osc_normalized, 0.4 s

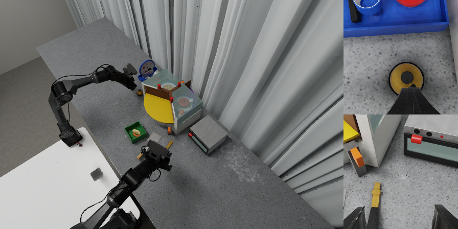R 307 -229 207, 77 24 -59, 30 -96 -1, 49. L 464 269 98, 53 -5 -85, -8 -100 1, 0. Camera 111 -516 1065, 34 41 -84, 77 -64 0

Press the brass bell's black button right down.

[0.000, 0.000, 0.000, 0.000, 0.000, 0.000, 0.01, -0.002, 0.003, 0.004, 0.003, -0.004, -0.003, 1.00]
